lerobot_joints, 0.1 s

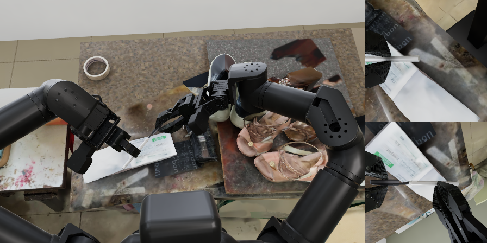R joints 56 -146 -45 -97 -38 -34 28, 409 49 93, -12 74 -66, 50 62 61, 12. L joints 40 132 54 -110 -19 -68 -29, 322 129 99, -5 -29 -96, 59 77 -26, 7. Camera 40 -4 990, 40 -2 -92, -4 -100 1
{"right_j1.pos": 56.3, "right_j2.pos": -146.1, "right_j3.pos": -45.0, "right_j4.pos": -97.4, "right_j5.pos": -37.7, "right_j6.pos": -33.7, "right_j7.pos": 28.3, "right_grip.pos": 12, "left_j1.pos": 40.0, "left_j2.pos": 131.7, "left_j3.pos": 53.7, "left_j4.pos": -110.3, "left_j5.pos": -19.1, "left_j6.pos": -68.1, "left_j7.pos": -29.0, "left_grip.pos": 7}

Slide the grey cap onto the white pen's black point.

{"right_j1.pos": 56.3, "right_j2.pos": -146.1, "right_j3.pos": -45.0, "right_j4.pos": -97.4, "right_j5.pos": -37.7, "right_j6.pos": -33.6, "right_j7.pos": 28.3, "right_grip.pos": 0, "left_j1.pos": 42.8, "left_j2.pos": 127.7, "left_j3.pos": 57.7, "left_j4.pos": -112.4, "left_j5.pos": -26.1, "left_j6.pos": -68.5, "left_j7.pos": -25.0, "left_grip.pos": 0}
